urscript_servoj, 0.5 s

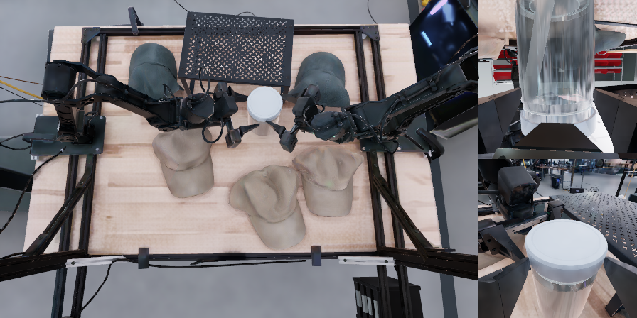R joints 17 70 23 18 43 18, 26 -127 145, 47 80 -36, 87 -49 5, 79. L joints 0 115 52 45 -12 -5, 35 -60 109, 22 -93 -29, 97 22 1, 80. Camera -295 -22 927, 23 0 -97, -1 -100 0
servoj([0.2892, 1.2199, 0.4047, 0.3127, 0.7449, 0.3127]) # right
rq_move(3) # right
servoj([-0.0082, 2.0092, 0.9051, 0.7826, -0.2149, -0.0802]) # left
rq_move(1) # left

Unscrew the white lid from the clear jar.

servoj([0.2881, 1.2143, 0.4028, 0.3154, 0.7172, 0.3182]) # right
rq_move(42) # right
servoj([-0.0087, 1.9995, 0.8933, 0.7888, -0.2106, -0.0702]) # left
rq_move(41) # left
